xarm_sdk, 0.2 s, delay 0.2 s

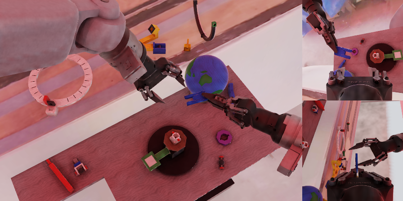R 473 -34 211, 36 92 -17, 2 18 98, 5. L 478 43 191, 9 -52 -85, -58 67 -47, 63. Camera 99 29 882, 45 8 -89, 18 -98 0
right.set_servo_cartesian([472.9, -33.6, 211.1, 100.0, 2.8, 159.2])
right.set_gripper_position(45)
left.set_servo_cartesian([477.7, 42.6, 191.5, -151.2, -13.8, -146.8])
left.set_gripper_position(528)

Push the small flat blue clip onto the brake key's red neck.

right.set_servo_cartesian([450.6, -42.6, 220.1, 106.1, -21.8, 140.7])
right.set_gripper_position(0)
left.set_servo_cartesian([485.8, 70.5, 96.3, -156.1, -18.6, -140.8])
left.set_gripper_position(536)
